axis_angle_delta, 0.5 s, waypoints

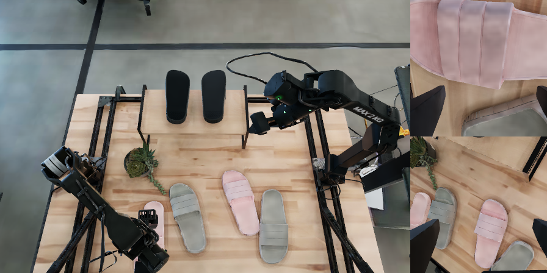R 57 -151 342, 5 45 -89, 42 -82 -39, 79. L -237 186 96, 2 -9 -100, 100 5 1, 79. Camera -303 15 1047, 43 0 -90, 0 -100 0

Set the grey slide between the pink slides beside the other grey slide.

right position: 0.0 0.0 0.0; rotation: 0.46 -0.74 0.50 0.1; gripper: 8.0
left position: 13.6 -12.4 0.7; rotation: 0.71 0.25 0.65 21.5; gripper: 8.0
